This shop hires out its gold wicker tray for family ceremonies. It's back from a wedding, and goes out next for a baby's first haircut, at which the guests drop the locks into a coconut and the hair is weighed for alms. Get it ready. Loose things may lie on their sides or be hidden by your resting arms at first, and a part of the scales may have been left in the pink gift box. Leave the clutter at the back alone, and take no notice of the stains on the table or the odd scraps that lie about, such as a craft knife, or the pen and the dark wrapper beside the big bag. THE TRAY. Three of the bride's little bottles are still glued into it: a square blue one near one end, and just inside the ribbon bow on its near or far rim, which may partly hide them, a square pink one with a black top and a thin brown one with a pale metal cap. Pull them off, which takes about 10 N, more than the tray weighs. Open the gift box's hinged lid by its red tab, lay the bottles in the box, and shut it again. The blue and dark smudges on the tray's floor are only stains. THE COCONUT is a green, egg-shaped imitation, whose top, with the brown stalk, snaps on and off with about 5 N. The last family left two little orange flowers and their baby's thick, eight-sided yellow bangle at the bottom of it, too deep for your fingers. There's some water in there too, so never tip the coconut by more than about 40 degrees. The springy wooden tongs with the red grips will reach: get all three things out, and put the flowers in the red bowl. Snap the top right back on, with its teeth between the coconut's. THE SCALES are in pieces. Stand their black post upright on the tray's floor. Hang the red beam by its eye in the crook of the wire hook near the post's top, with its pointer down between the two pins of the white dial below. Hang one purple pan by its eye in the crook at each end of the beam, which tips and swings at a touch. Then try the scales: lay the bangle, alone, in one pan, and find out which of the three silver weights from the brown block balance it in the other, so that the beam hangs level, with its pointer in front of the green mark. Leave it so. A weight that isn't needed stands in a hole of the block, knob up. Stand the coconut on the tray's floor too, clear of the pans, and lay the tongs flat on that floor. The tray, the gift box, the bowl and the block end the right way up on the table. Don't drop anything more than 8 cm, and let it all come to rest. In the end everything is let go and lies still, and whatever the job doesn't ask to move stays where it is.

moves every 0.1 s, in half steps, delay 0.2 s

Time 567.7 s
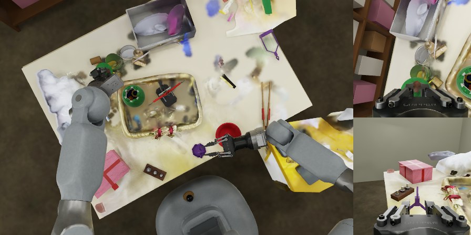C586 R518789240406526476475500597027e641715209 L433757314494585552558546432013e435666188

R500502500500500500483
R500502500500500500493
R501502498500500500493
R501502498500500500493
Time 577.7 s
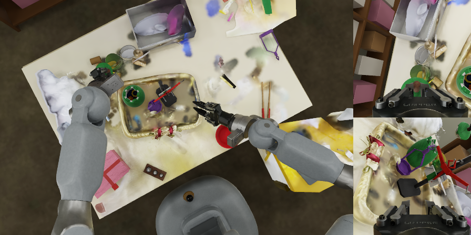C586 R514785287427557537480429568027e640709215 L433757314494585552558546432013e435666188

R566508529517476476500
R570510530515478475500
R569510532515478475500
R567508533515478475500
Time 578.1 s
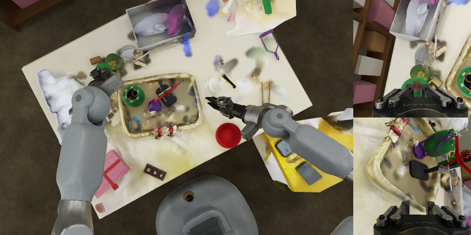C586 R528788291432566531455429554027e643703215 L433757314494585552558546432013e435666188

R542504521509488486500
R541502522508488488500
R554510523511478480500
R548504527509488486500e501502498
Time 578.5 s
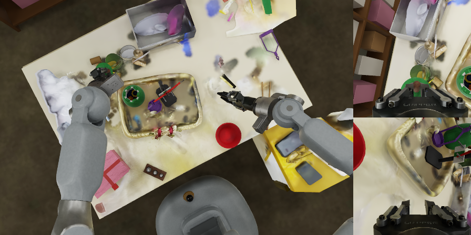C586 R537789296436572528441431543027e644700216 L433757314494585552558546432013e435666188

R543504527509488486500e501504498
R552508526513480481500
R541502529509488486500
R543504527508488488500
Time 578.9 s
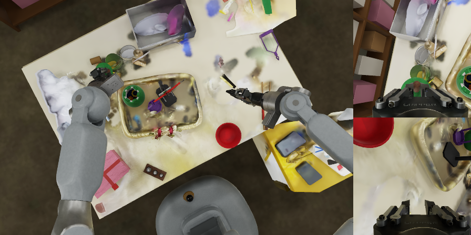C586 R548791300443578525427438529027e644699216 L433757314494585552558546432013e435666188

R553508531512480483500
R545508528509486486500
R543504529509486486500
R550510532510480482500
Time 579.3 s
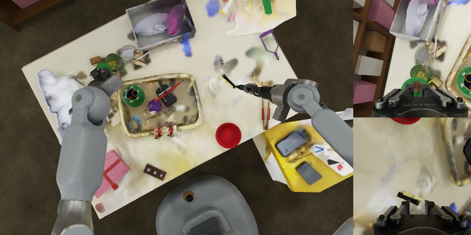C586 R560793306450583525417446514027e643699217 L433757314494585552558546432013e435666188

R542506531509486486500
R542506533508488488500
R547508535510482484500
R543506534509486486500
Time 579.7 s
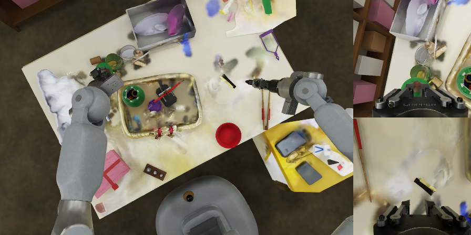C586 R569795312457587524410456499027e642699218 L433757314494585552558546432013e435666188

R541506535509486486500
R546510539512480483500e487476525
R543506536509484486500
R547506537509486486500
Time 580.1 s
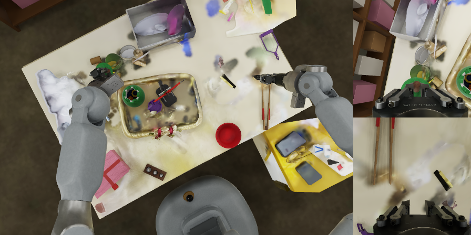C586 R578796318463589526407466486027e640699221 L433757314494585552558546432013e435666188

R550508545512482483500
R540508539509486486500
R536506542509486486500
R540506545510484484500e476490526
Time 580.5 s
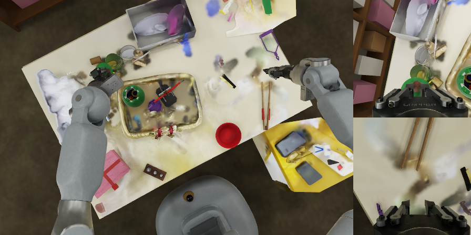C586 R589798326471591529406480471027e637696225 L433757314494585552558546432013e435666188

R536506542508486488500e476488526
R523502527505492491500
R518502523504494493500
R513502523506492494500
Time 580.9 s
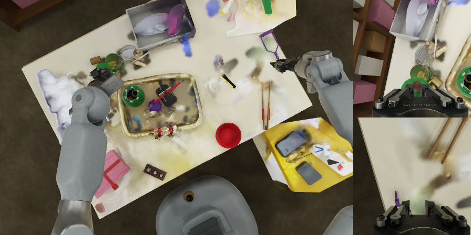C586 R596800334477592531408490461027e633695229 L433757314494585552558546432013e435666188

R515502524504492495500
R513502519504494495500e484490516
R509502518504496495500e487488514
R509502511501496496500
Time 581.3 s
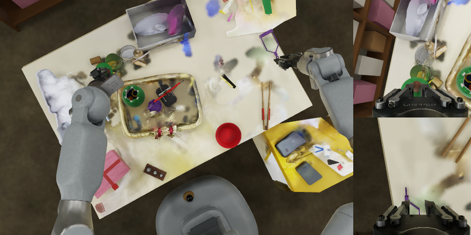C586 R599800338479592533410496456027e631695231 L433757314494585552558546432013e435666188

R504500512503496499500
R506500513503496497500
R505500510
R501500511503496499500
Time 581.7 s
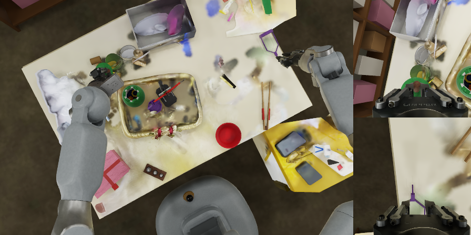C586 R601801340481592534411498454027e629694233 L433757314494585552558546432013e435666188

R501500509
R497500503e494490506
R495498502e496488507
R497498501
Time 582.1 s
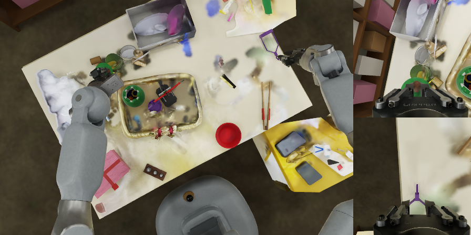C586 R602801341481592535412500452027e628694234 L433757314494585552558546432013e435666188

R493498502
R493498502
R493500502
R493500502
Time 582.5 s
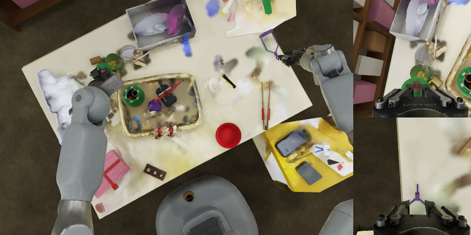C586 R602801341481592535412500452027e627693235 L433757314494585552558546432013e435666188

R494500500
R496500501
R496498501
R496498501
R496500501
R496500501
R496500501
R496500501
R494500500
R496500501
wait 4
R496516505
R495528509
R496534507499500497500
R500524506
R501518504
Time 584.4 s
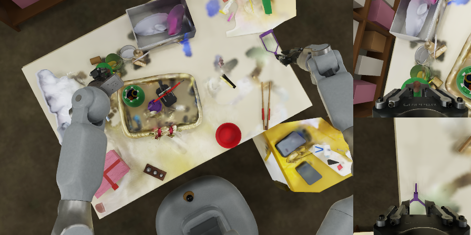C586 R601805343481592535412500452027e624695236 L433757314494585552558545432013e435666188

R501516504
R501516504
R499514504
R501512503
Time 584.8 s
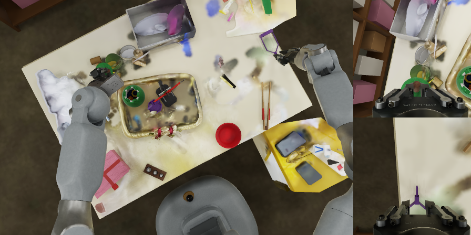C586 R601808344482592535412501452027e621697238 L433757314494585552558545432013e435666188

R501512503
R499512504
R499508502e489494507
R502504501501500498473e496492505
